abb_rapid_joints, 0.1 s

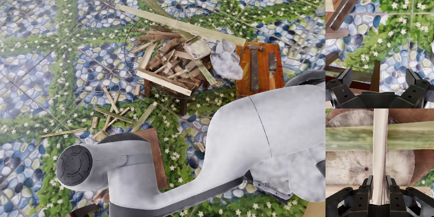R joints 11 16 33 -99 -11 114 93, 483 132 315, 3 1 -100, -100 1 -3, 19. L joints -1 -41 -1 -154 1 111 44, 322 274 317, -2 2 -100, -100 2 2, 85. Camera 321 63 987, 24 -30 -92, -80 -60 -2
T_ROB_R: MoveAbsJ [11.1,16.3,33.1,-99.2,-10.5,113.9,92.9], vmax, fine, tool0;
T_ROB_R: g_MoveTo 19.4;
T_ROB_L: MoveAbsJ [-1.1,-41.1,-0.6,-153.8,0.7,111.4,44.0], vmax, fine, tool0;
T_ROB_L: g_MoveTo 85.0;

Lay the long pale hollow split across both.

T_ROB_R: MoveAbsJ [11.2,15.7,32.9,-101.0,-12.2,116.3,93.1], vmax, fine, tool0;
T_ROB_R: g_MoveTo 36.5;
